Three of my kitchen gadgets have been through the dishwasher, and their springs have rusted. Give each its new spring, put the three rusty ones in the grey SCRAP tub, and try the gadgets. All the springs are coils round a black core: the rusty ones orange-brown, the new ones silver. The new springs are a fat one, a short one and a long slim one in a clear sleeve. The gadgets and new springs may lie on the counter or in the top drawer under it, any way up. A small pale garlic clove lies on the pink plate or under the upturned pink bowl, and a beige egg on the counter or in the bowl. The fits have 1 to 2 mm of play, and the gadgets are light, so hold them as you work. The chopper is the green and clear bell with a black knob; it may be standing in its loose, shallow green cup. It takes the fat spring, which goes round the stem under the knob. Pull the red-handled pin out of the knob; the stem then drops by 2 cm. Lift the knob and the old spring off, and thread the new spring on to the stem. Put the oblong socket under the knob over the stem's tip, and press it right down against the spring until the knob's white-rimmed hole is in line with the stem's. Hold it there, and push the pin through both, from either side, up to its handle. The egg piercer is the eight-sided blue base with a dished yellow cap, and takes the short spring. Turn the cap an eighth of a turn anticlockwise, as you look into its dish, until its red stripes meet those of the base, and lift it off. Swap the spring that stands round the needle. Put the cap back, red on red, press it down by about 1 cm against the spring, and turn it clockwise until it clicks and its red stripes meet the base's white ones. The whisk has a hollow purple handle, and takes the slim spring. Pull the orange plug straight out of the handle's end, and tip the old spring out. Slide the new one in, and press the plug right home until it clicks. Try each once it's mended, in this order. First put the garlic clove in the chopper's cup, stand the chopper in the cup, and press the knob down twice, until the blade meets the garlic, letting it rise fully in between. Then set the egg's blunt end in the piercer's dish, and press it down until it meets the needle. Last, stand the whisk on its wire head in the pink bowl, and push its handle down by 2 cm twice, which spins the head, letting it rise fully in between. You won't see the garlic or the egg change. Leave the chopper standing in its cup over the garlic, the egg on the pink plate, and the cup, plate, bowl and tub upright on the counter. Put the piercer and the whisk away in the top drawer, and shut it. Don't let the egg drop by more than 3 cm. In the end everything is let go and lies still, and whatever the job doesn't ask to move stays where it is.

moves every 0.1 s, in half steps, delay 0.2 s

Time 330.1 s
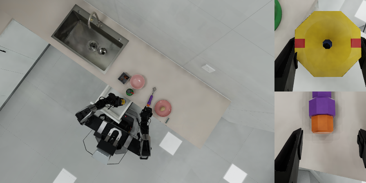C587 R529856234528571565592500461051 L467856248572569494490503401052

R492504500 L488648496496500506490
R492504500 L488644496496500506490
R492504500 L490642498496500506490
R496502500 L490626496
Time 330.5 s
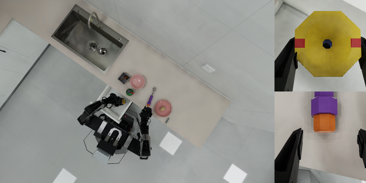C587 R529856234527571565592500462051 L466882248572569494489502401052

L490612494
L492576498
L494554498
L498526502
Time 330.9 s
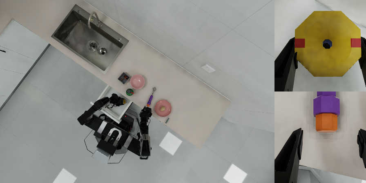C587 R528856234527571565593500462051 L465904247571570493489500401052

L498514502
L496506500500498500521
L496504502500498500521
L496506500500500500518
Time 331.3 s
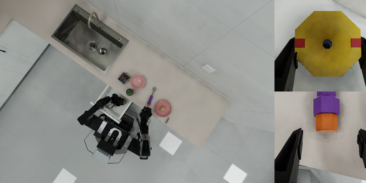C587 R528856234527571565593500462051 L466909248571570493489501401054

L492508498
L492508498
L492508498
L492508498
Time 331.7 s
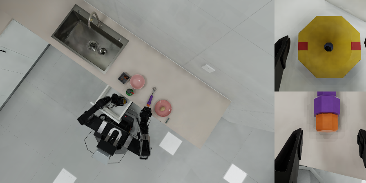C587 R528856234527571566593500462051 L466908248572569494489502401072

L492508498
L492508498
L492508498
L492508498
L494506498
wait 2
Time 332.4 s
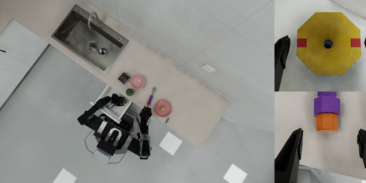C587 R528856234527571566593500462051 L466909248572569493489501401072

hold
R500508502 L496492500
R502516506 L492482502
R504534512 L484458502
R506548516 L482440504
R508552514 L484426504
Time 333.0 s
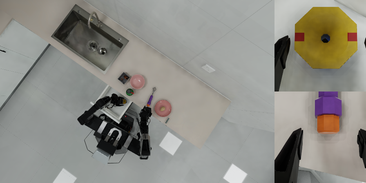C587 R528857235527570566593500463051 L464907247571570493489501401072

R508550512 L488422504
R510532506 L494442504
R510522502 L498442504502500498476
R510516502 L498436500500500502476
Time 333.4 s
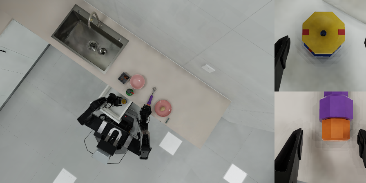C587 R528865238526570566593500463051 L461894248571570493489501401072

R508512504 L502428502502500498487
R508510502 L506422504
R508508500 L504428502
R508504502 L504434502
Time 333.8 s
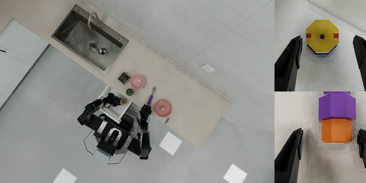C587 R528868239526571566593500463051 L460883248570571493489500401049

R508500500 L506444504
R506498500 L504456502
R506498500 L504472500
R506498500500502500460 L504488500
